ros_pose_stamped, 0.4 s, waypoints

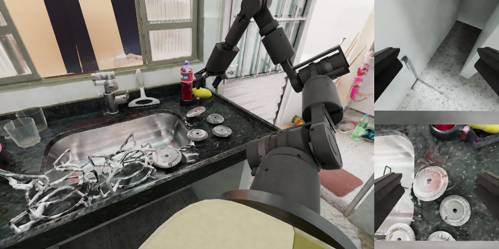R 424 -718 157, 46 -14 -87, -48 -87 -12, 76. L 601 415 -353, 74 2 -67, 1 -100 -1, 78. Base. Head -57 32. Camera 87 -43 435, 46 -71 -53, -84 -54 0
right_pose: {position: {x: 0.4242, y: -0.7179, z: 0.1570}, orientation: {x: 0.933, y: -0.257, z: 0.251, w: 0.007}}
right_gripper: {position: 0.0762}
left_pose: {position: {x: 0.6014, y: 0.4152, z: -0.3534}, orientation: {x: -0.915, y: -0.002, z: -0.403, w: 0.008}}
left_gripper: {position: 0.0776}
base: {forward: 0.0000, left: 0.0000, turn_left: 0.000}
head: {pan: -0.999, tilt: 0.560}

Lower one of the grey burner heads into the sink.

right_pose: {position: {x: 0.3244, y: -0.6882, z: 0.0391}, orientation: {x: 0.946, y: -0.325, z: 0.001, w: 0.001}}
right_gripper: {position: 0.0776}
left_pose: {position: {x: 0.6014, y: 0.4150, z: -0.3534}, orientation: {x: -0.915, y: -0.002, z: -0.403, w: 0.008}}
base: {forward: 0.0001, left: 0.0000, turn_left: 0.002}
